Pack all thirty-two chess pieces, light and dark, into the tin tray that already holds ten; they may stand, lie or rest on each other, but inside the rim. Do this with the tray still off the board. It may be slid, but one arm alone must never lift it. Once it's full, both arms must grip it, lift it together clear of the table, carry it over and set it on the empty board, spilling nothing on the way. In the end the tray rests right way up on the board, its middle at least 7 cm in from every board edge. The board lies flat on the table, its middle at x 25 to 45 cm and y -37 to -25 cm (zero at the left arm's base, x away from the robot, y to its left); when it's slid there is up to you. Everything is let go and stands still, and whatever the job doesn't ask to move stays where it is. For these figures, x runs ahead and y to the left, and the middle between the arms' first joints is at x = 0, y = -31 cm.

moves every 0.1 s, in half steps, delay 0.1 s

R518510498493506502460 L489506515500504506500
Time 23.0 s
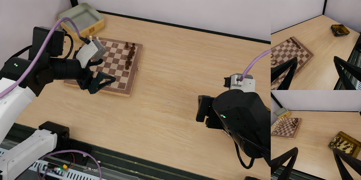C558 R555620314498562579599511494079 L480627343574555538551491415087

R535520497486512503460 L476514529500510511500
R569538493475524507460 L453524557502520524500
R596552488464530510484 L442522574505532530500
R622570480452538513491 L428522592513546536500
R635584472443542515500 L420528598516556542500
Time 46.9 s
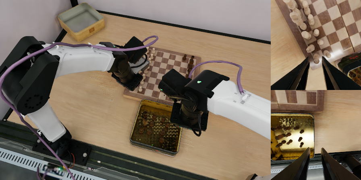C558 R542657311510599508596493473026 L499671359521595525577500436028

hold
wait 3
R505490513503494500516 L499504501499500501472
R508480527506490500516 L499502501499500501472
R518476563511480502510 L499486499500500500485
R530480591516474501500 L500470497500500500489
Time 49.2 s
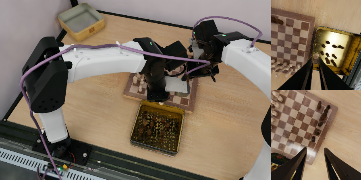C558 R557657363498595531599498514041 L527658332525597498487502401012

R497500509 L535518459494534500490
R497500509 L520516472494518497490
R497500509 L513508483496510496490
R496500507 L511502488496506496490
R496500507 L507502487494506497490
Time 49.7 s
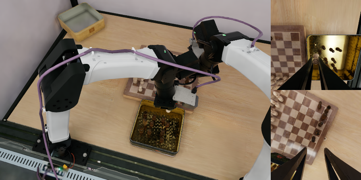C558 R557657363496595532599499514041 L531661329524597495475501403012

R497500506 L502504486493506499490
R497502503 L501502484493506499490
L501500484493506499490
L499502486494504500490
L499502486494504500490
L499502486494504500490
L499502486494504500490
L499502486494504500490
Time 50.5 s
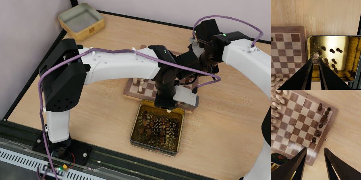C558 R556657364495594533599500514041 L532661329525597495475501403012

L499502486494504500490
L498502490494504500490
L498502493
L496502496
L496500499
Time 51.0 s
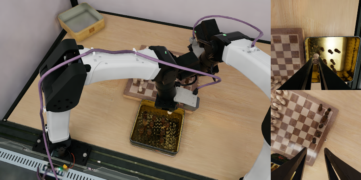C558 R556657364495594533599500514041 L532661327525596492473499404012

L496500499
hold
L497500500
L497500500
L496500502
L496500502
L497500500
L496500502
L496500502
L496500502
R497514503 L499518501
R493526507500502500500 L503536503
R490540510 L504552504
R489544515 L510556507
R489538515 L513546507
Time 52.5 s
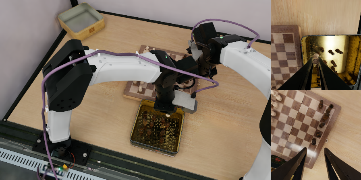C558 R556663364495595531599500514041 L531669327522597490473497404012

R491530516 L513534507503500494490
R491518513 L513522507504500493490
R492512512 L512516505503500494490
R492506509 L512508505
R493502507 L510502504
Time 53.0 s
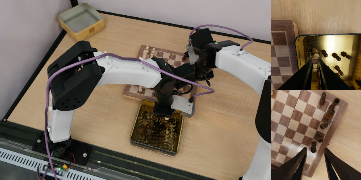C558 R556668366495595532599500514041 L532674327523597491473498404012

R493500505 L506500503
R494498503 L504498501
R493498502 L504498501
R494498500 L503498503
R496498502 L503498503
hold
L503498503
L503498503
R496498502
hold
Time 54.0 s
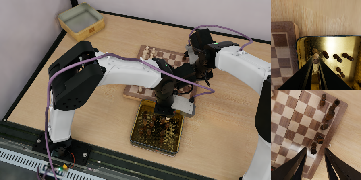C558 R556668366495595532599500514041 L532674327524597491473498404012

hold
hold
hold
R497498500
hold
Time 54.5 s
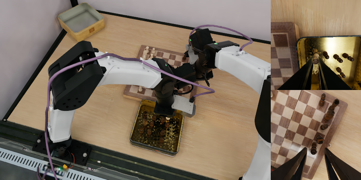C558 R556668366495595532599501513041 L532674327524597491472498404012

R497498500
hold
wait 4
R500498500500500500460 L500500500500500500514
R500498500500500500460 L500500500500500500510
R500498500500500500476 L500500500500500500509
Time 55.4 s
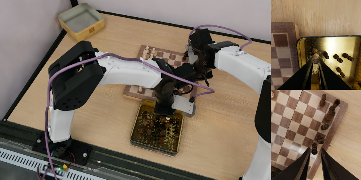C558 R555668366495594532599501513012 L532674327524597491472498404022

R500498500500500500488
R500498500500500500488
R500498500500500500488
L500488500
L500476500
L500452500
L501428501
L495400509503490497500
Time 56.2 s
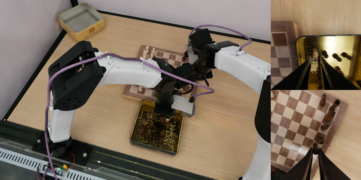C558 R555668366495594532599501513012 L533671327523597491472498404022

L484386515503478494500
L454396529503454494507
L433408549503430494507
R501480499 L418434568504414496505
R500458497 L402466573503404500500
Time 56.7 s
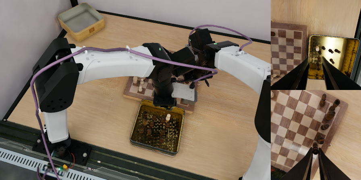C558 R555668366495595532599501513012 L525656333530596499499499400028

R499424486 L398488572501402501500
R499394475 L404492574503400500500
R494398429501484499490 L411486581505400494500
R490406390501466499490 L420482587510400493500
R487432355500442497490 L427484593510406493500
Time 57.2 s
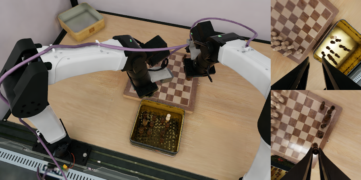C558 R554656361494594532599500517012 L509656343525596512547499412028

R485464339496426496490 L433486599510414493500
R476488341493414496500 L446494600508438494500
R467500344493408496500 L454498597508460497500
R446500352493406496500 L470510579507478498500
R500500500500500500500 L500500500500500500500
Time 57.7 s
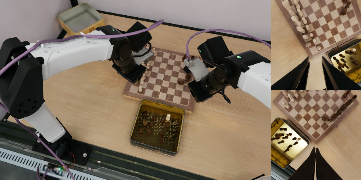C558 R550651332484595525582499558000 L499657359521596521576498435028

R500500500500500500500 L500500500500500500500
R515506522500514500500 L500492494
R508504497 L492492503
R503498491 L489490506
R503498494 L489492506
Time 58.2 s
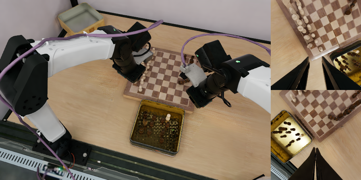C558 R549651333484596525581499558000 L500658358521596520575498434028

R503498494501496501500 L489490506
R501496501501490499500 L489490506
R499494510501482496500 L490492505
R497492521498472493500 L490492505
R496492534498462490500 L490490505
R496496543495454487500 L490492505
R497500544492444485500 L490490505
R502502548491438486500 L490490505
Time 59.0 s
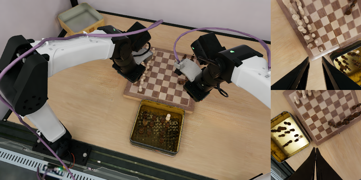C558 R547650341485597521567494574000 L500658358521596520575498434028

R503506549490432485500 L490492505
R506514546488426486500 L490490505
R506518544487422488500 L490490505
R507522542485422489500 L490492505
R510526539486422492500 L490492505
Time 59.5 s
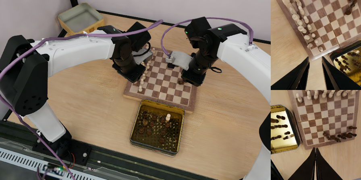C558 R546652354487598512532492594000 L500658358521596520575498434028

R513530533486422495500 L490492505
R514532526484424496500 L490492505
R514532521484428499500 L490492505
R513532515483434501500 L490492505
R514530508485440502500 L492492503
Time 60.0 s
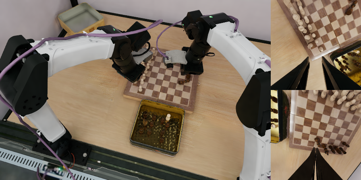C558 R547658363488599504497495600000 L500658358521596520575498434028

R514526502486448503500 L493492502
R514520494486458503500 L496496499
R511512491487470505500 L497500500
R509506487489480506500
R508504483489488506500
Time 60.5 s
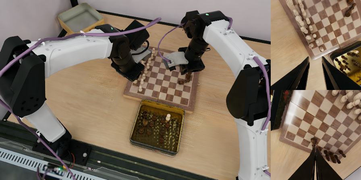C558 R548662366489599499475498597000 L500656359522595521575498434028

R508502483490492505500
R508502486490496505500
R508502486490496505500
R508502486490496505500
R507502487490496505500
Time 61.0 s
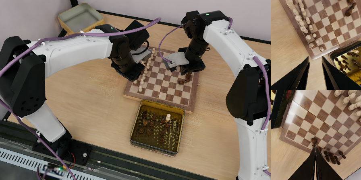C558 R548661366488599498473499596000 L499656358521595521575498434028

R507502487490498505500
R507504487490498505500
R507506487490498505500
R507506487490498505500
R507506487490498505500
R507506487490498505500
R507506487490498505500
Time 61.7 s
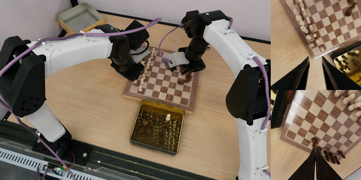C558 R548661366488599498472499596000 L499656359521595521575498434028

R505504488492498503500
R505502491494498503500
R500498494
R498498496
R498498496
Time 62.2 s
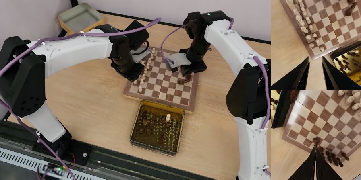C558 R549662364487599494472502596000 L499657359521596521575498434028

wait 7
R500498497500500500532
R500498497500500500532
R501498499500500500525
hold
hold
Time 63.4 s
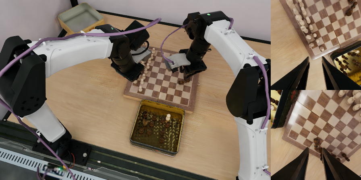C558 R549662364486599494472502596031 L499657359521596521575498434028

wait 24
R501516501
R504536504
R505552507
R502556518
R499550524509500503500
R495542526511500502500
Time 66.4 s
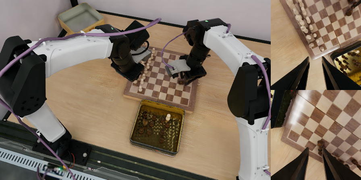C558 R551670362487599490472506596031 L499657359521596521575498434028

R494534524510500501500
R494526521509500503500
R496522516
R496518513
R496514513
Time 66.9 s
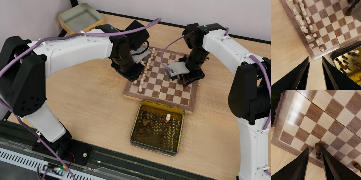C558 R550673363487599493472503596031 L499657359521596521575498434028

R496512513
R496512513
R498512511
R498512511
R498512511
R498512511
R498512511
R498512511
R496512510
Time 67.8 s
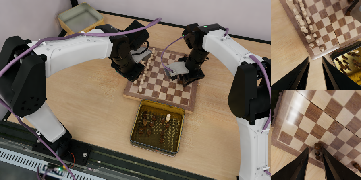C558 R550673364486599494472502596031 L499657359521596521575498434028

R499512507
R499512504
R499512501
R499512501
R500512500
